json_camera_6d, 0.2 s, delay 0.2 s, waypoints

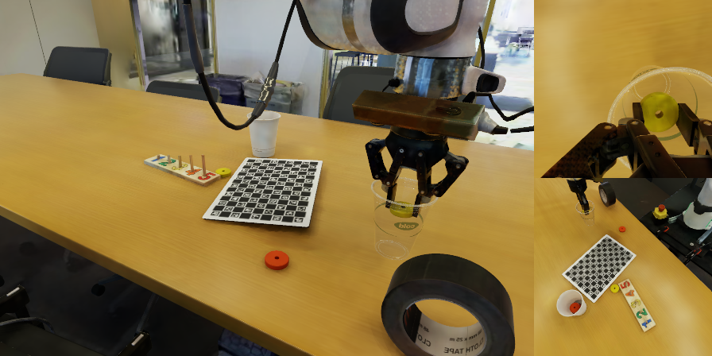R 211 40 530, 0 90 43, -79 -26 55, 37. Camera 352, 1 -90 -43
{"arm": {"position": [0.211, 0.040, 0.530], "rotation": [-0.610, 0.341, -0.716, -0.793, -0.262, 0.550], "gripper": 0.037}}

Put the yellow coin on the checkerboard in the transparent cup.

{"arm": {"position": [0.207, 0.040, 0.529], "rotation": [-0.610, 0.347, -0.712, -0.792, -0.268, 0.548], "gripper": 0.000}}
